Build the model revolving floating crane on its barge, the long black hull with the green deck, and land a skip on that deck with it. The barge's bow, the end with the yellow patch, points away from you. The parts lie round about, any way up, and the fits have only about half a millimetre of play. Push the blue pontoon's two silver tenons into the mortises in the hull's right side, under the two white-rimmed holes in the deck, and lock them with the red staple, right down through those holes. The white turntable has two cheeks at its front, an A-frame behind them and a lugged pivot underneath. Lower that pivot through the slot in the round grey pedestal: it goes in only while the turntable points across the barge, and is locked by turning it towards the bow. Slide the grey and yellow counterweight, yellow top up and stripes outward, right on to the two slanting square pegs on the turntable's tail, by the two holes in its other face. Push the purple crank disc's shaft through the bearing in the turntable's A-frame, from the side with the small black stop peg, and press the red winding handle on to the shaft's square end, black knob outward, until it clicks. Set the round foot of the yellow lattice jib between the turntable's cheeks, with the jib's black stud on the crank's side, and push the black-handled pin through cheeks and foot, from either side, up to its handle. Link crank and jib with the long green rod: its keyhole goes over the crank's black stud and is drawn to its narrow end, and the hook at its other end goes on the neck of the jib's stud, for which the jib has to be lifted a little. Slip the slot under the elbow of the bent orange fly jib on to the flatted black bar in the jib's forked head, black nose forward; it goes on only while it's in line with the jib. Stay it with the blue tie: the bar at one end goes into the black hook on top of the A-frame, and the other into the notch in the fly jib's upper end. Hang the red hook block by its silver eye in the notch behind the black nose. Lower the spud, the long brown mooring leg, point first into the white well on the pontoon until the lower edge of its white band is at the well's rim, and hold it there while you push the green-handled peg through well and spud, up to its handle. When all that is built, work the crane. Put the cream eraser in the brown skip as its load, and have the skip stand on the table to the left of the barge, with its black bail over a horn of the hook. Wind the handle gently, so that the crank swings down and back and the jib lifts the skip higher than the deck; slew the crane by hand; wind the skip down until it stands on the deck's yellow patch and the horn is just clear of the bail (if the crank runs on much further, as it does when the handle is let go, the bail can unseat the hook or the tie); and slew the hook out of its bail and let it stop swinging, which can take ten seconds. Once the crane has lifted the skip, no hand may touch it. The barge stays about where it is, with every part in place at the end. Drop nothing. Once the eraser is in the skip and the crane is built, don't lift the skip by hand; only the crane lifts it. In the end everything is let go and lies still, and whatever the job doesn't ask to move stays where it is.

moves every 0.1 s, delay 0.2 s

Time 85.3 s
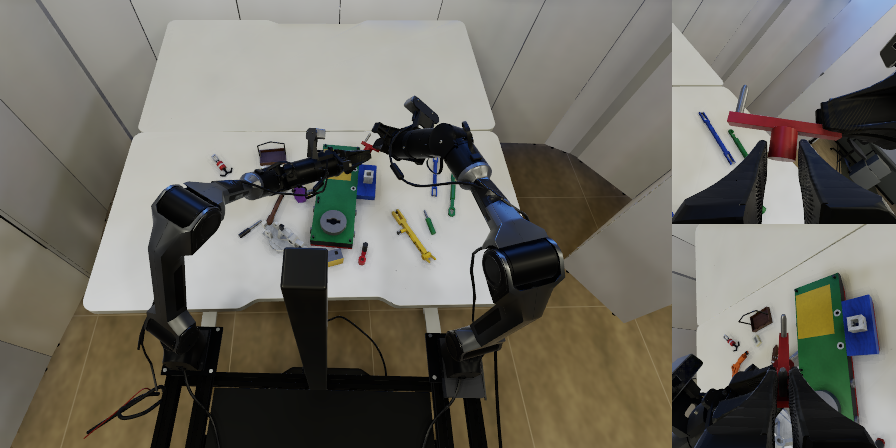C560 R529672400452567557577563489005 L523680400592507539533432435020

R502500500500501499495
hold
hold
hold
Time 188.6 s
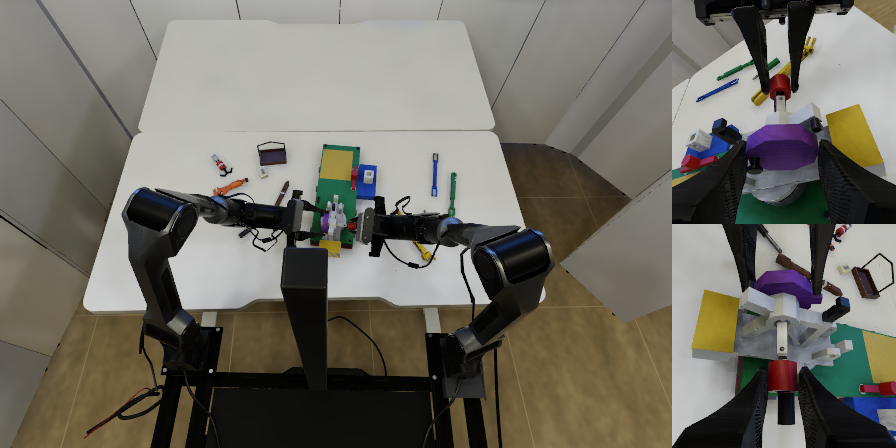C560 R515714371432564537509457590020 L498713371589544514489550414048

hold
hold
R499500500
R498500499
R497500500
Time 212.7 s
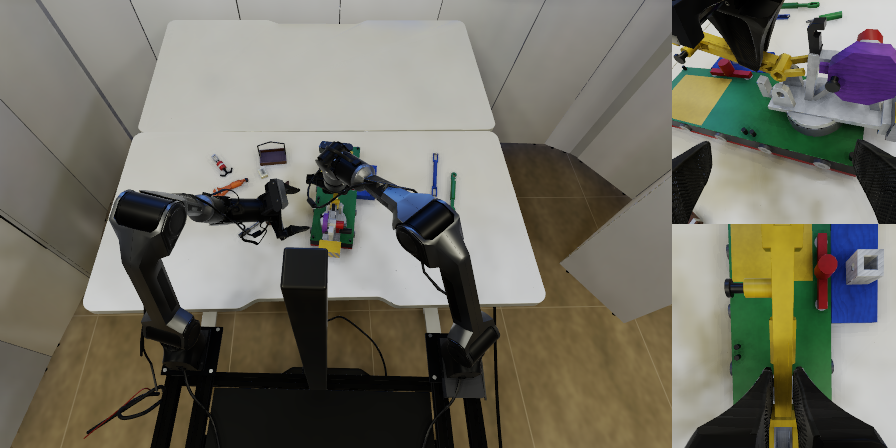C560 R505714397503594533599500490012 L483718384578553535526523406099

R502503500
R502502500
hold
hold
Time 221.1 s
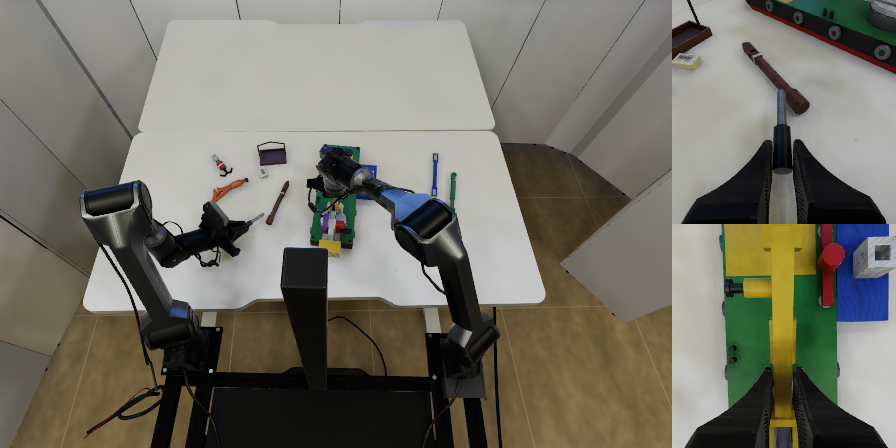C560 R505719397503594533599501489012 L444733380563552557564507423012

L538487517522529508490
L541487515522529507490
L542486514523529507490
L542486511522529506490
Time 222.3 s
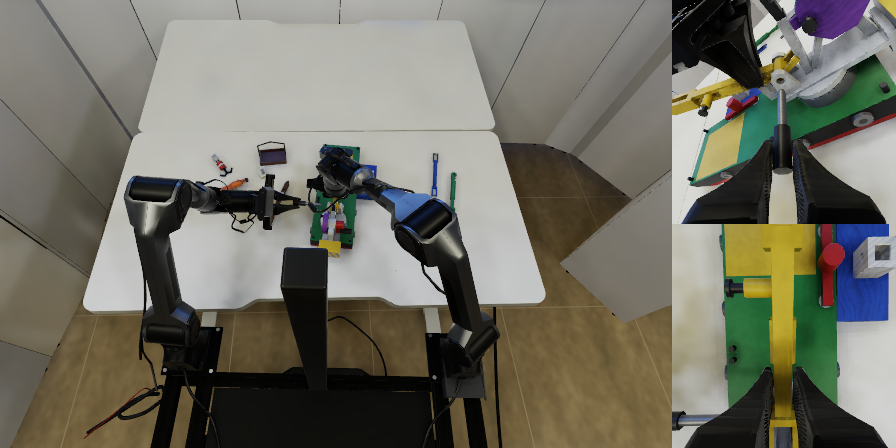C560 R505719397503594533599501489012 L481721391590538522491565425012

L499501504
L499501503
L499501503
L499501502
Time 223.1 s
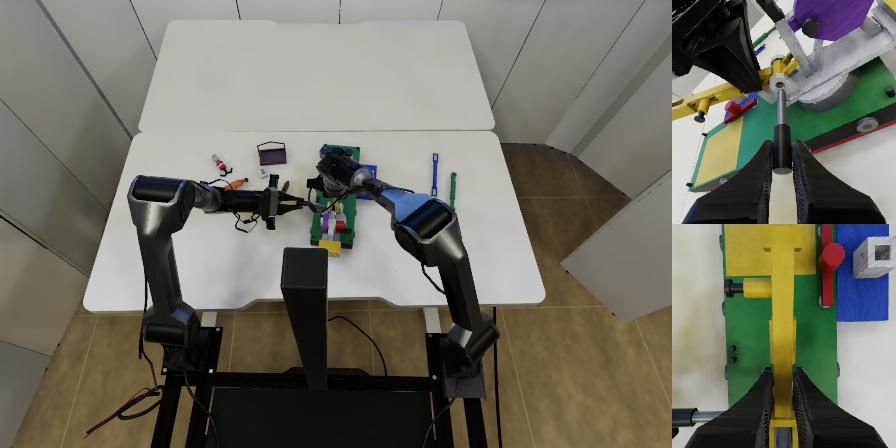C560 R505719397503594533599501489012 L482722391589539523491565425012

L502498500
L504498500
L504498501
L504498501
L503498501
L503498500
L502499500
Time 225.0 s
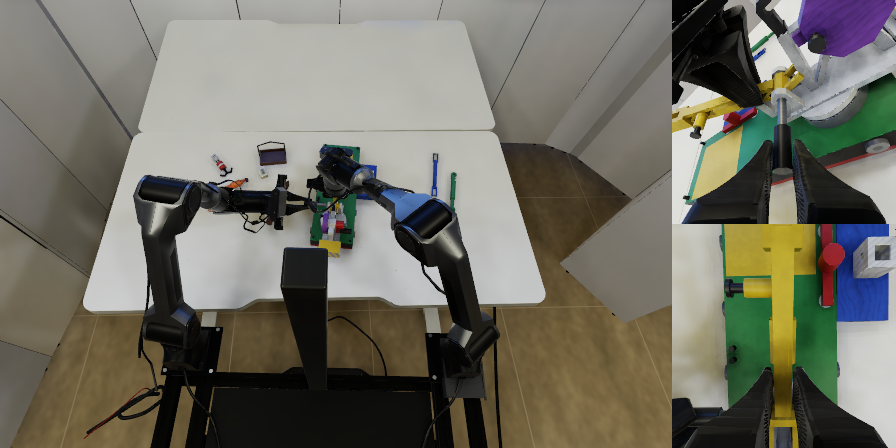C560 R505719397503594533599501489012 L487721391589539523491565425012

L502499500
L504499500
R501501500496500500490 L506499499
R502502501491500501490 L507499499
R502501501492500501490 L507499499
R501501501495501502490 L507499499
R501501500497501501490 L505499499
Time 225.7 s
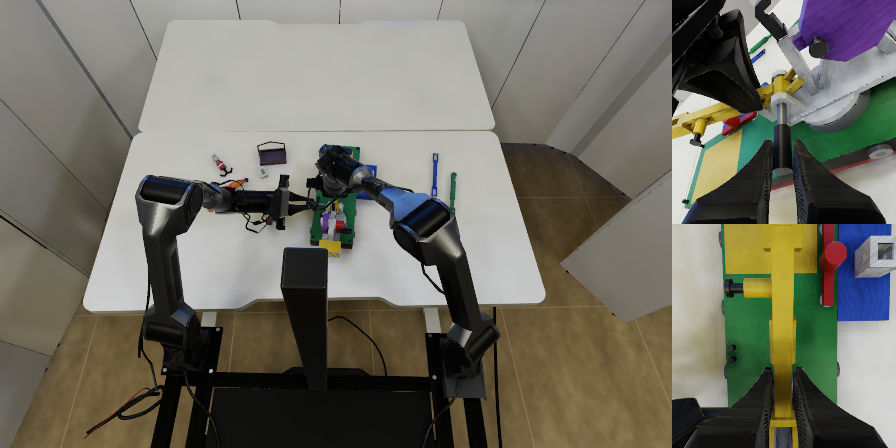C560 R505719398503596529599500489012 L489721391589539523491566425012

L503499499
hold
hold
hold
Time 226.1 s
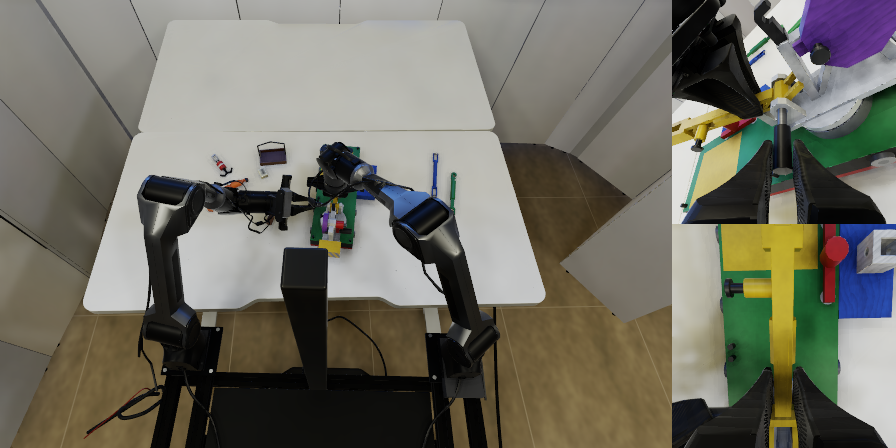C560 R505720398502596527599501489012 L490721390589539523491565425012

hold
R500500500500500500518
R500500499501500499518
R499493497501499499514
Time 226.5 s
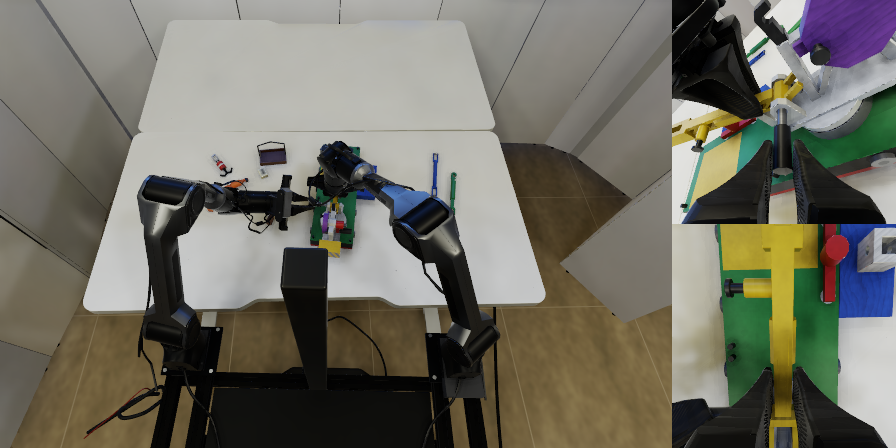C560 R505720398502597526599501489013 L490721390589539523491565425012

R498487494
R499480494
R499472493
R499475496
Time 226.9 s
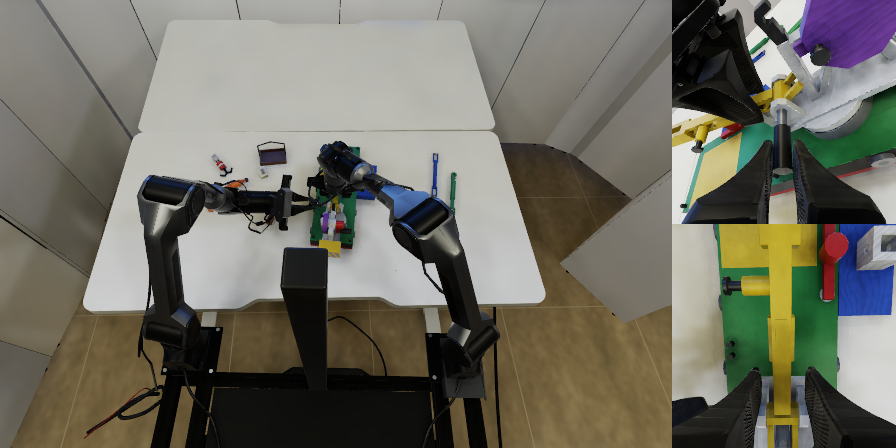C560 R505719397503597525599500489029 L490721390589539523491565425012

R499482497
R499490499
R499493499
R499493499
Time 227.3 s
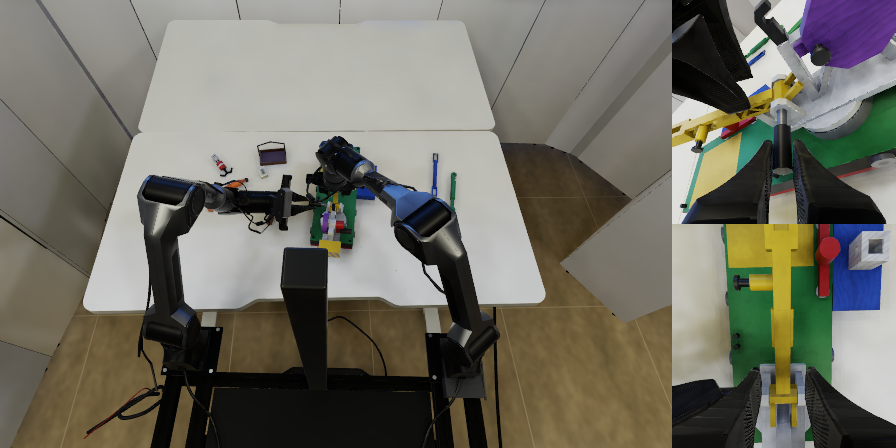C560 R505714396503597525599500489029 L490721390589539523491565425012

R499493499
R500493500
R501495500
R501498500
hold
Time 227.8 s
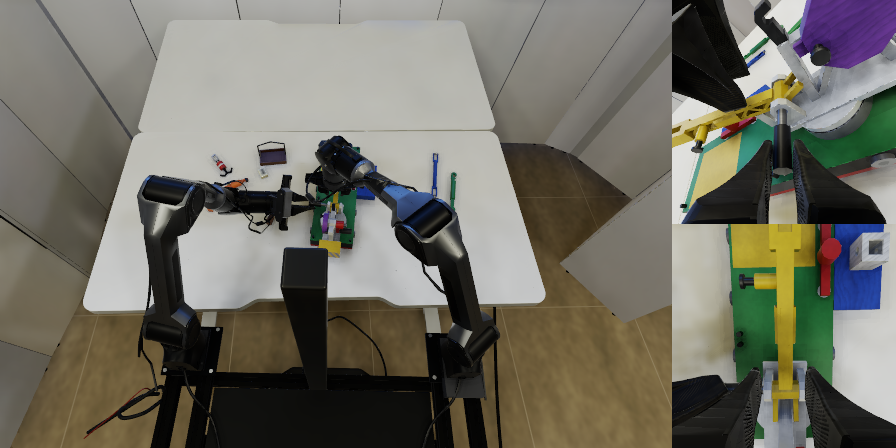C560 R505713395502597526599501489029 L490721390589539523491565425012

hold
hold
L503500499
L505499498
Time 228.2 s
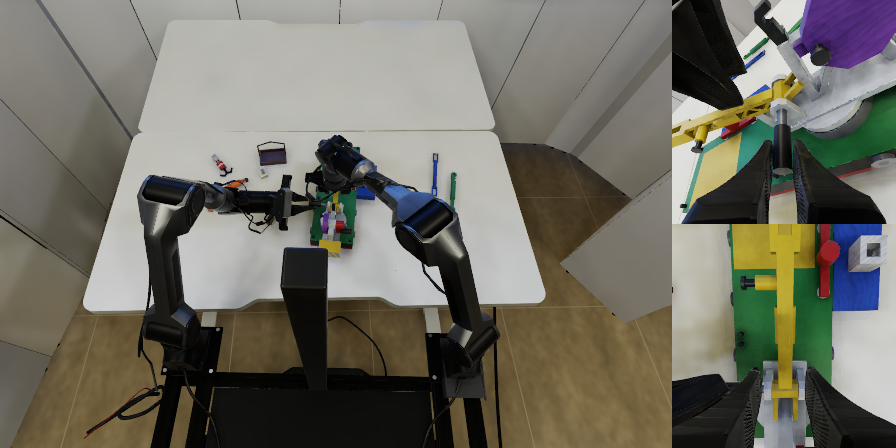C560 R505712395502596527599501490029 L490721390589539523491565425012

L508499498
L509500498
L507499498
L507500499
L508500499
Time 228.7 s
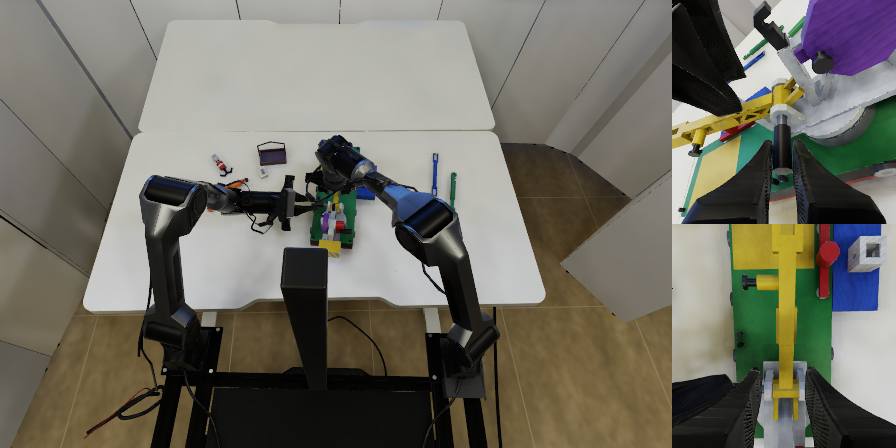C560 R505712395502596526599500490029 L492721390589539523491565425012

L507500499
L506500499
L506500499
L500500500500500500490
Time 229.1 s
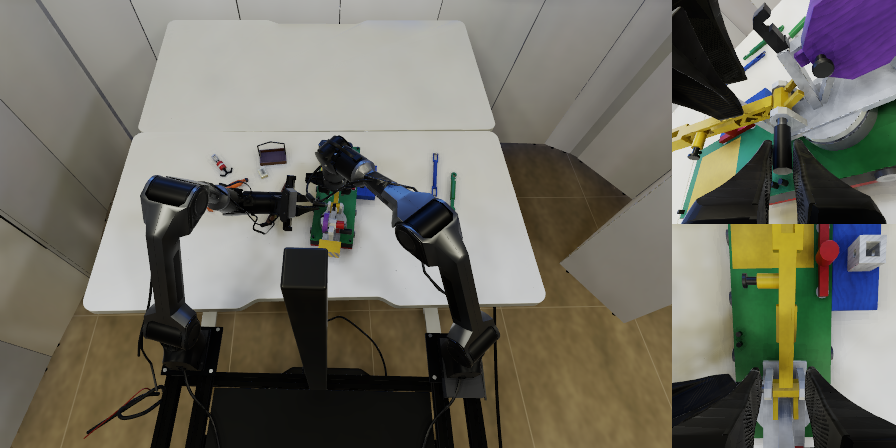C560 R505712395502596526599500490029 L493721390589539524491565425012

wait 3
L500499500500502501490
L499498500500503502490
L499497500500503501490
L499498499
L501498499
L503499499
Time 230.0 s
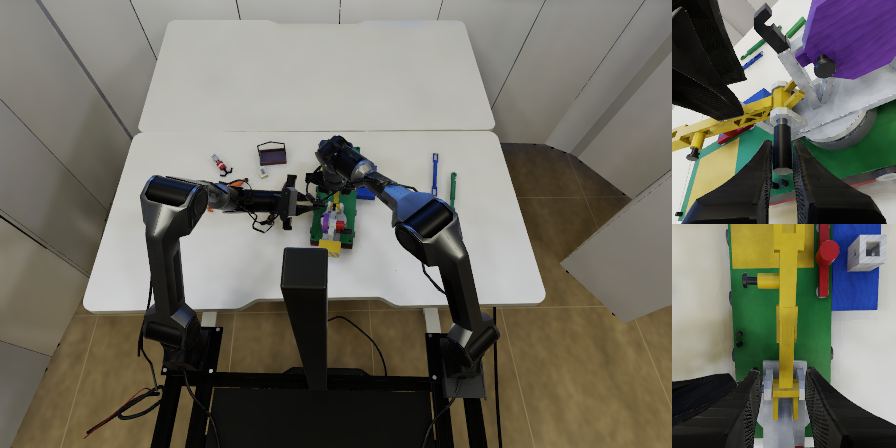C560 R505712395502596526599500490029 L493721390589541522489564424012

L506499498
L508499498
L509499498501501500490
L509499498
L508499498
L508499498
L508499498
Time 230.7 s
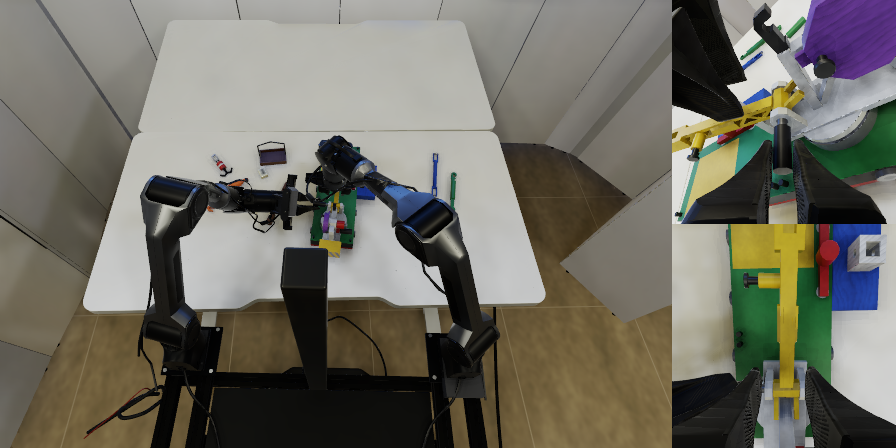C560 R505712395502596526599500490029 L493721390589541522489564424012

L508499498
L508499498
L508499498
L508499498
L505500498
L502500499
L499499499502501500490
L496499500
L495500500
L495499500
L495499500
L496499500
L496499500
L496499500
L497499499
L497499499
L500500500500500500490
hold
hold
hold
L503500500
L506499499
L508499499
L507499500
L506499500
L506499500
L506499500
L506499500
L506499500
L506499500
L500500500
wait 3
L500499500
L499498499
L499499499
L499499499
L501499499
L504499498
L506499498
L509500498
L509500498
L508500498
L500500500
hold
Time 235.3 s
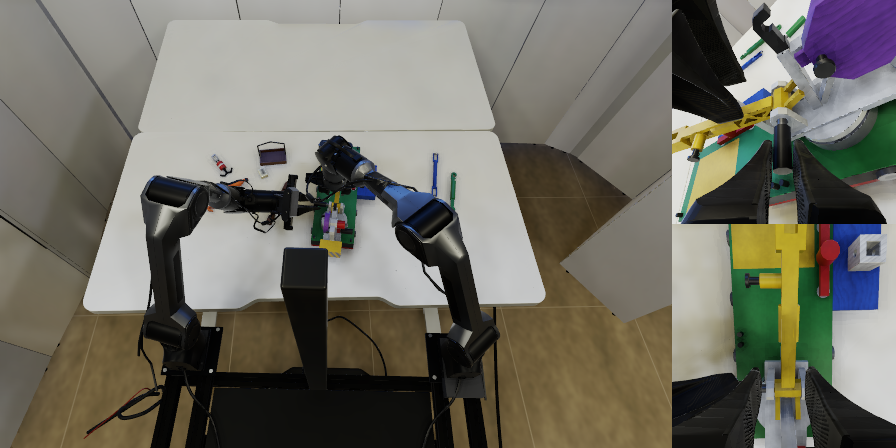C560 R505712395502596526599500490029 L494721390588541523489564424012

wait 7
L498500500
L495500501
L494500501
L492500501
L490500500
L487499501
L485499501
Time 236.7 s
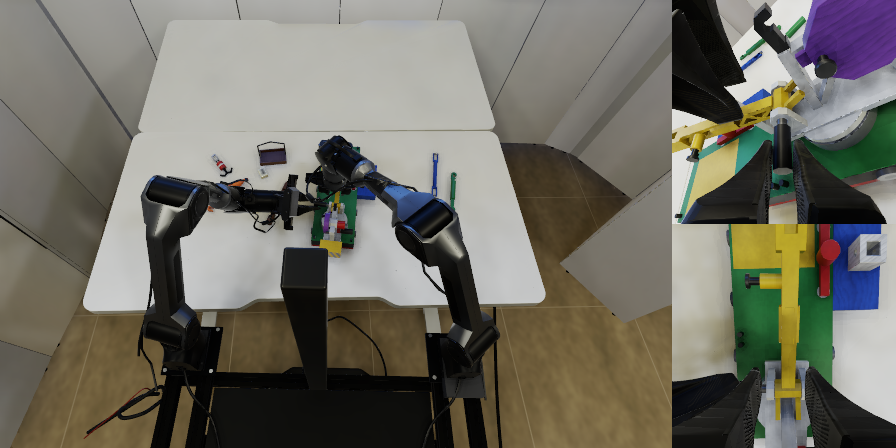C560 R505712395502596526599500490029 L494721390588541522489564424012

L483499502
L484499501
L486500501
L486500501
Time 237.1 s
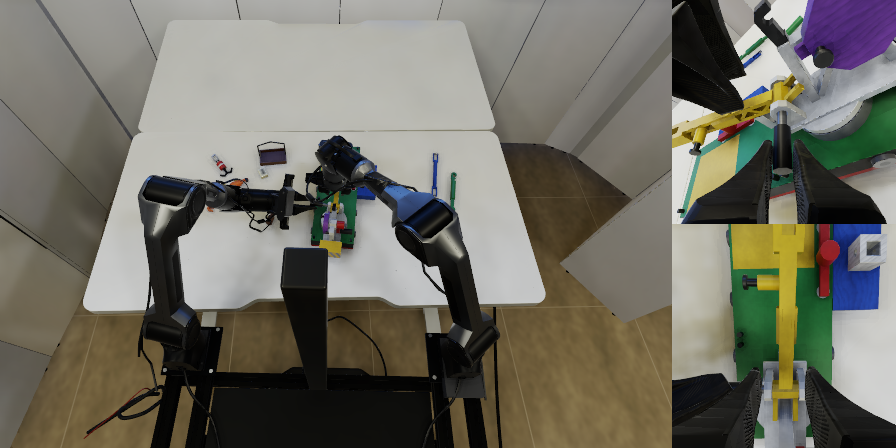C560 R505712395502596526599500490029 L491721391589541521488565425012

L485500501
L485500501499498501490
L485500500
L485500500
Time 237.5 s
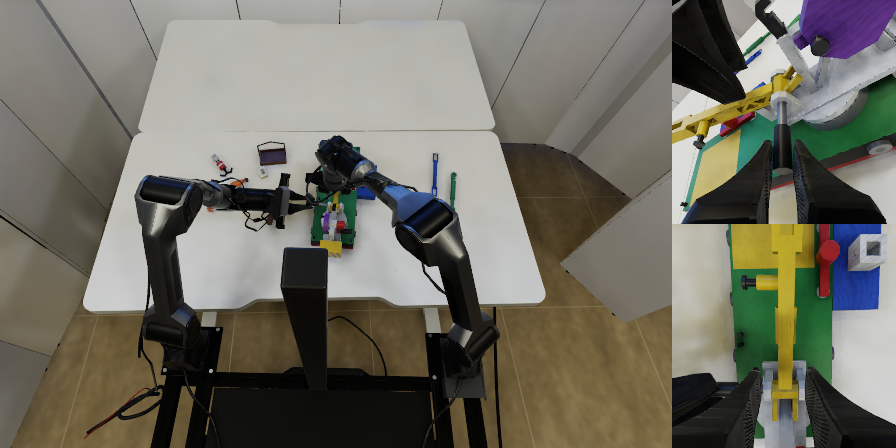C560 R505712395502596526599500490029 L488721391589541521488565425012

L487500500
L490500500
L493500500
L494500499
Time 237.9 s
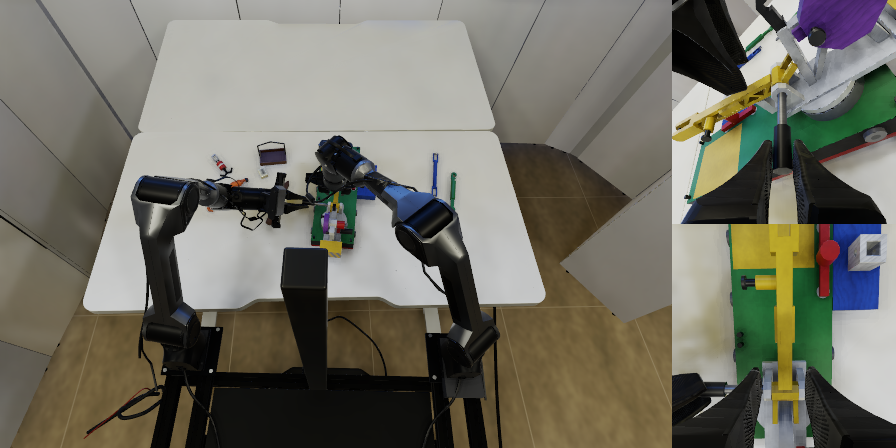C560 R505712395502596526599500490029 L486721391589541521487565426012

L494501499498497499490
L494501500498497499490
L495500499
L497500500
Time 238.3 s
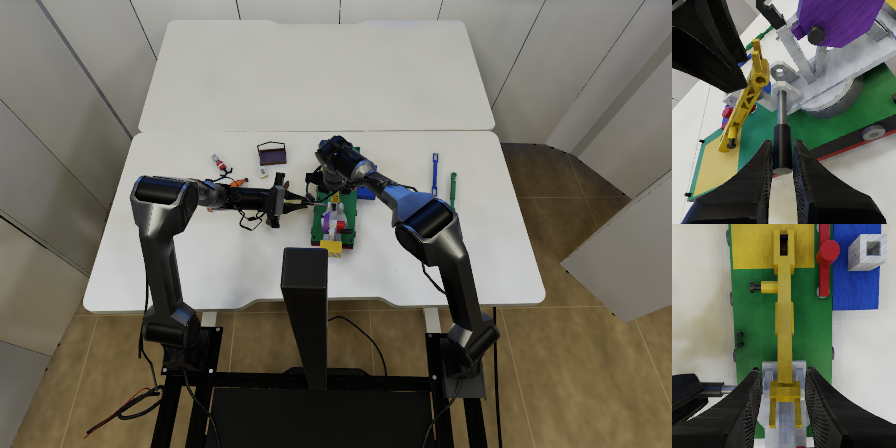C560 R505712395502596526599500490029 L485721391588541521488565425012

hold
hold
hold
hold
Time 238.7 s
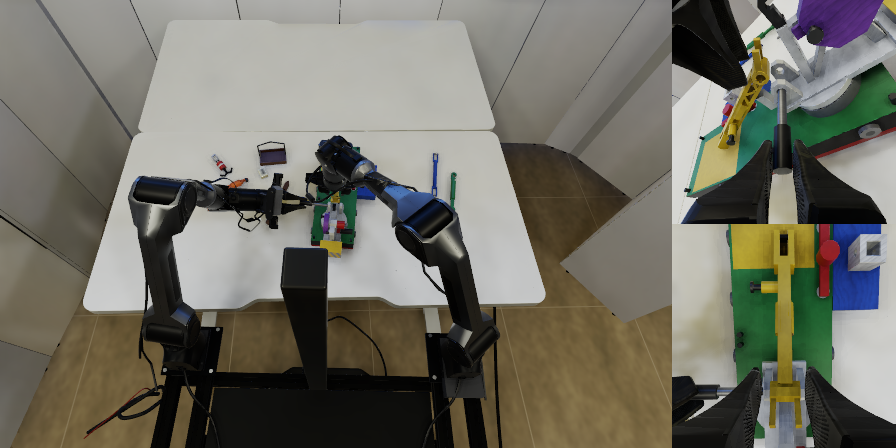C560 R505712395502596526599500490029 L484721391588541522489564424012

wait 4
L498501500
L496501500500498500490
L494501499
L493501499501498500490
L496500500
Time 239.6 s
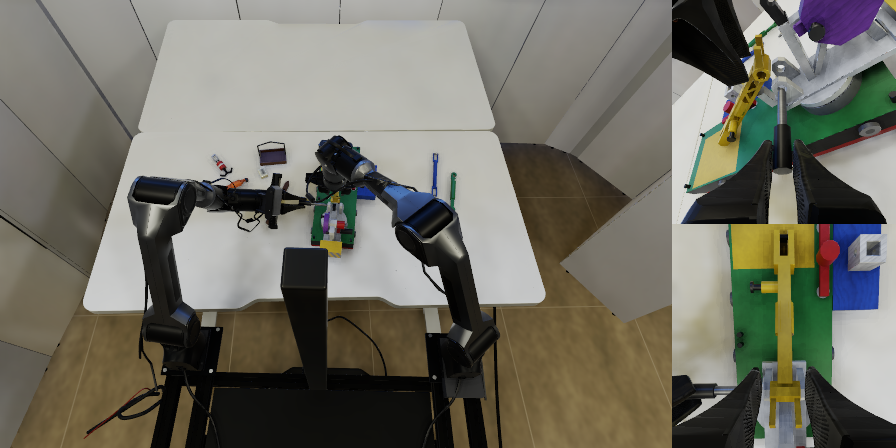C560 R505712395502596526599500490029 L483721391588541523490564424012

hold
hold
hold
hold
